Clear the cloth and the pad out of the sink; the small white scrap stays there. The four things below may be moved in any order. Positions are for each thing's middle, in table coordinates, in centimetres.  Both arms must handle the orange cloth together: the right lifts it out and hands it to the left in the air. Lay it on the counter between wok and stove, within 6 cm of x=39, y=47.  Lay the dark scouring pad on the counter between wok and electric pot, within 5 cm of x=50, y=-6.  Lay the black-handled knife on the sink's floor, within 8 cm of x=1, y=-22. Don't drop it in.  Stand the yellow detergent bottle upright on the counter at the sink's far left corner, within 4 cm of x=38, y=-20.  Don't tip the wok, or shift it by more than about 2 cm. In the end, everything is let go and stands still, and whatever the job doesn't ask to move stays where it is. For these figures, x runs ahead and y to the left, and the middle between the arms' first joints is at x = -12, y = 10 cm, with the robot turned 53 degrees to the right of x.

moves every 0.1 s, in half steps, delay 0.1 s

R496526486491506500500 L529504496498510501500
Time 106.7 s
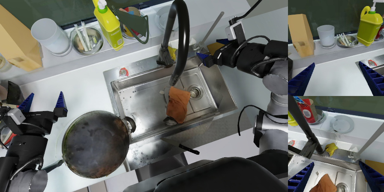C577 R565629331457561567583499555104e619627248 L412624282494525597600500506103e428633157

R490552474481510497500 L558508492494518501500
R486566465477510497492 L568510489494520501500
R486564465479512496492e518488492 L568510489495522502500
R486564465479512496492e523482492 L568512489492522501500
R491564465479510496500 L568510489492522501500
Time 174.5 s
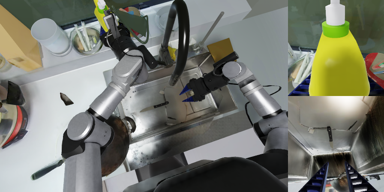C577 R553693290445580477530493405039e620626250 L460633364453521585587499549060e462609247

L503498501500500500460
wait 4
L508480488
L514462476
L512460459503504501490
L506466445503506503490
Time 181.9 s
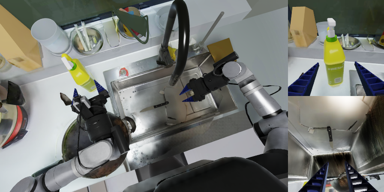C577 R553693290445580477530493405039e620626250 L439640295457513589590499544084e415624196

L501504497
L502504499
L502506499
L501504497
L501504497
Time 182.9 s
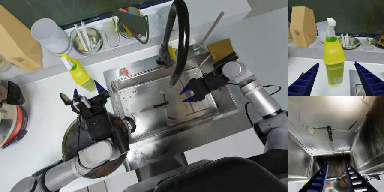C577 R553693290445580477530493405039e620626250 L439640295457513589590499544084e415624196

L502504499
L501504497
L501506497
L502504499
L499504498
L501504497
L502506499
done
